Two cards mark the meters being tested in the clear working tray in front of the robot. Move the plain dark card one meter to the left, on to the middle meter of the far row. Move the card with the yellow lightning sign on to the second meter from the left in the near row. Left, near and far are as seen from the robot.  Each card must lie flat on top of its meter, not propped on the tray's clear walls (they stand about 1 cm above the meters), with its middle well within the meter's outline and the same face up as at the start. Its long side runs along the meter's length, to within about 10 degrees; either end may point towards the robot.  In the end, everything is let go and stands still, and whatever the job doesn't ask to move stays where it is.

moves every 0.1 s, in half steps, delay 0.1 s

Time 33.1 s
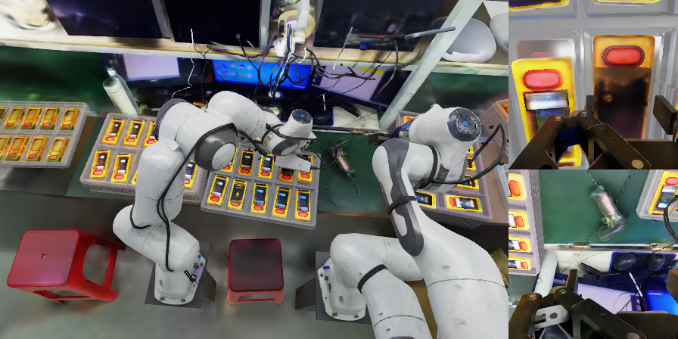C562 R608694373504589544400501508088e584647227 L544781397500600499402500520063e470642345

L504502503
L502502502
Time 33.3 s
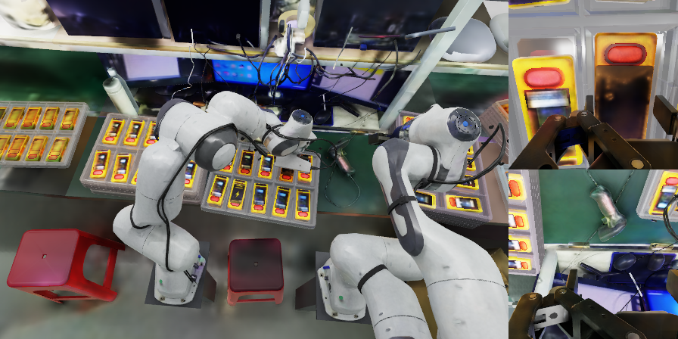C562 R608694373504589544400501508088e584647227 L544782398500600500402500520063e470642345

hold
hold
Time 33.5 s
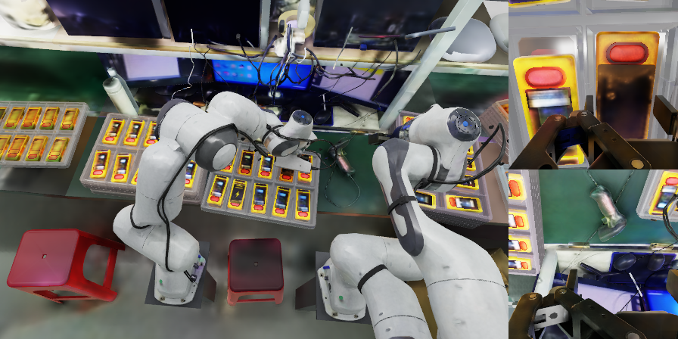C562 R608694373504589544400501508088e584647227 L544782398500600500402500520063e470642345

hold
hold
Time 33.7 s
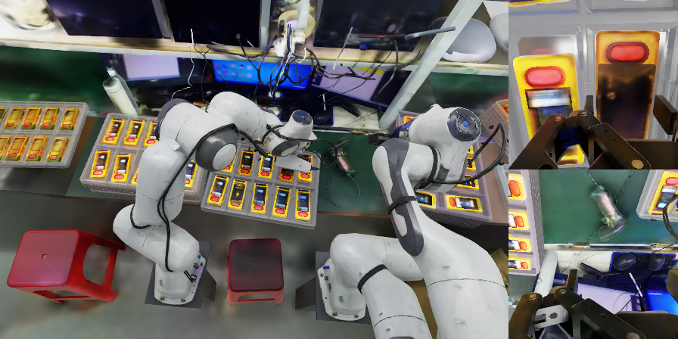C562 R608694373504589544400501508088e584647227 L544782398500600500402500520063e470643345

L500500500500500500486
L500500500500500500486
